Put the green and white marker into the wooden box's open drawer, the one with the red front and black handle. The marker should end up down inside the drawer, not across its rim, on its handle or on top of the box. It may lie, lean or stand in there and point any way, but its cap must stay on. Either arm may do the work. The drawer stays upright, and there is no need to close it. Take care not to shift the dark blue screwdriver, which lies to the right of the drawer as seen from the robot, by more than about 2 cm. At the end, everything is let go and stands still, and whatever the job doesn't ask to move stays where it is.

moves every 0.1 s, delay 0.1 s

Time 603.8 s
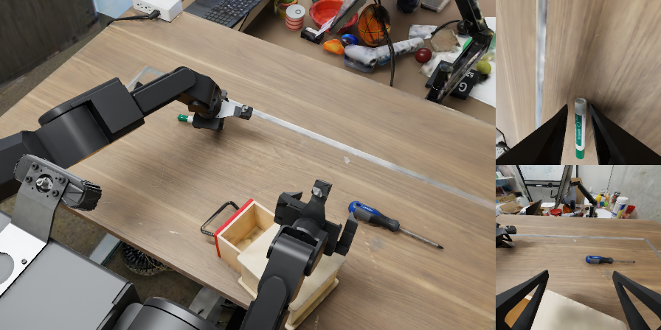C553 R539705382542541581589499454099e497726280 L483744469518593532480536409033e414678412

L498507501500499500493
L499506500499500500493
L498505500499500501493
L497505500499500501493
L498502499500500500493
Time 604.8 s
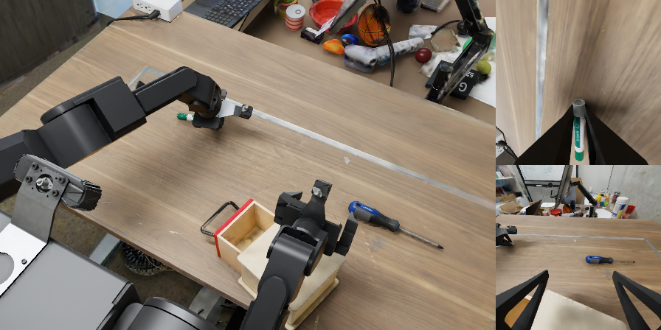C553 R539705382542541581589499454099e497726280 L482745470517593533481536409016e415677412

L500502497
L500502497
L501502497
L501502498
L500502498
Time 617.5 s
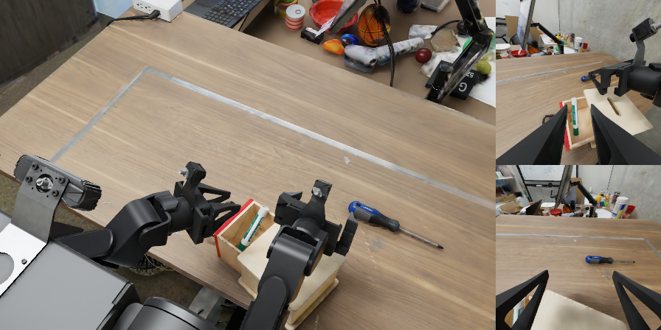C553 R539705382542541581589499454099e497726280 L495698380583532545551486415035e392721369

done
